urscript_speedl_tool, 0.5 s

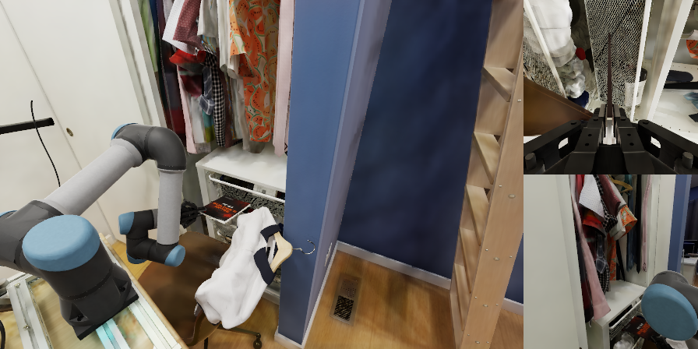R -260 719 794, 82 26 50, 16 -96 23, 7. Camera 636, -1 56 83, 100 1 0

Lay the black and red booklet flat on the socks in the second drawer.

speedl(in_tool([0.024, -0.046, 0.013, 0.03, -0.01, -0.01]), a=5)
rq_move(254)
